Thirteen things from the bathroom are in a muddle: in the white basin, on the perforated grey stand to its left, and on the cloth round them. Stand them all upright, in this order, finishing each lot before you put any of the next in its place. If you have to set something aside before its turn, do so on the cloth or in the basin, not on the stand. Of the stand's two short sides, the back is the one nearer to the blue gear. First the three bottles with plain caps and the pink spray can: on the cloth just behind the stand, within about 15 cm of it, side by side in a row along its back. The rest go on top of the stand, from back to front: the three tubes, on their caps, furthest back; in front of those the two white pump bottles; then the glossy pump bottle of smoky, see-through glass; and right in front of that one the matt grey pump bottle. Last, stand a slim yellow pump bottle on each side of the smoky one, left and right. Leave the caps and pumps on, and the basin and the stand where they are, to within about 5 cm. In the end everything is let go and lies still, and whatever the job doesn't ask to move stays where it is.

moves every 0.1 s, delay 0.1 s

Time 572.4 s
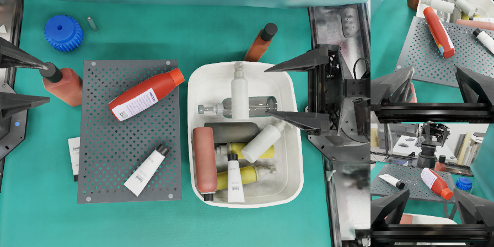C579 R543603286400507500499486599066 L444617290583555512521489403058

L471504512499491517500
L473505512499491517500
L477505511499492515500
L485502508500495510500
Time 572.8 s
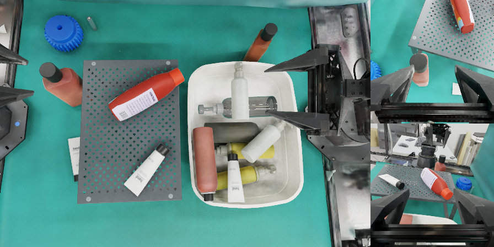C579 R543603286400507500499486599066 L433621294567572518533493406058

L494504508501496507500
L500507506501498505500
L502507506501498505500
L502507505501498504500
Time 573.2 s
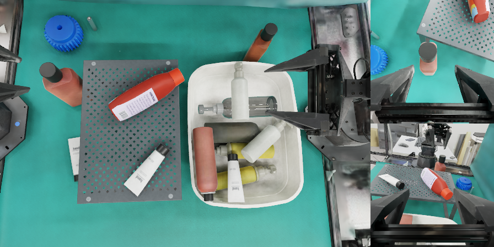C579 R543603286400507500499486599066 L430623296559578521539495408058

L502509504500499504500
L502510504500499504500
L502509505501499504500
L502510504501500504500
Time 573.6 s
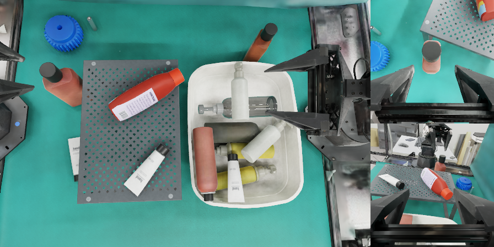C579 R543603286400507500499486599066 L430626297556580522541496409058

L501507503501500503500
L501504503
L501502501
L501502501
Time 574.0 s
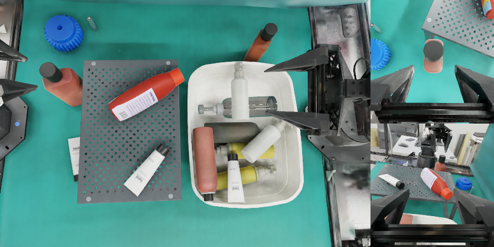C579 R543603286400507501500486599066 L430627298554581523542497409058

hold
hold
hold
hold
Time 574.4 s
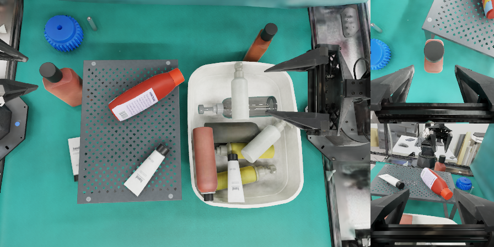C579 R543603286400507501500486599066 L430628298553582523542498409058

hold
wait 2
L503504501499501501500
L507509503
L509512506498500501500
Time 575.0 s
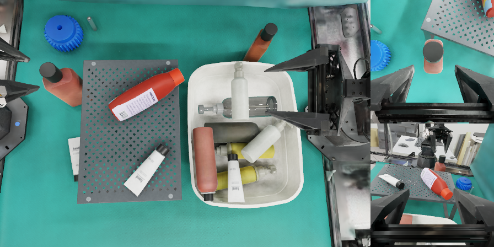C579 R543603286400507501500486599066 L431629299553582522540499408058

L509513505
L510512505
L510512504
L508511503
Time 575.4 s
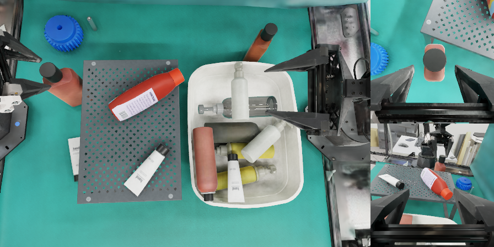C579 R543603286400507501500486599066 L435633300552583521540498408058

L506508502
L505507502
L505506503
L505506503
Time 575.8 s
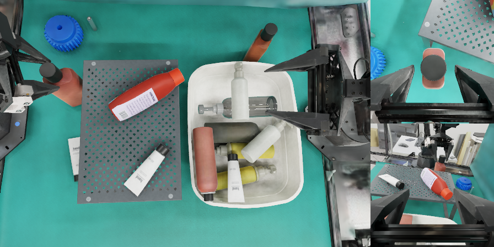C579 R543603286400507501500486599066 L437637301552583521540498408058

L504506503
L504504502
L503503502
L501501501500500499460
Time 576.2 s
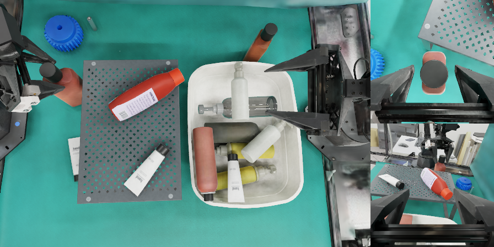C579 R543603286400507501500486599066 L439639302552583521540498408058

L500500501499500499460
L500499501500500499460
L500498501499499499471
L500498500500499499471
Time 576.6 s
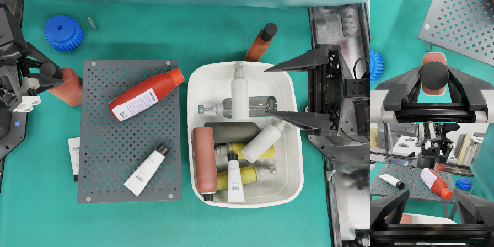C579 R543603286400507501500486599066 L439639302552583520539498408030

L500499500499499499471
hold
hold
hold
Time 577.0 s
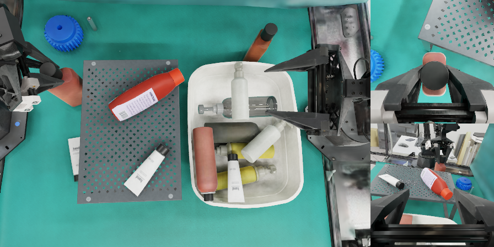C579 R543603286400507501500486599066 L439639302552583520539498408030

hold
L498493502501500500490
L497488503
L497482504
L498477506
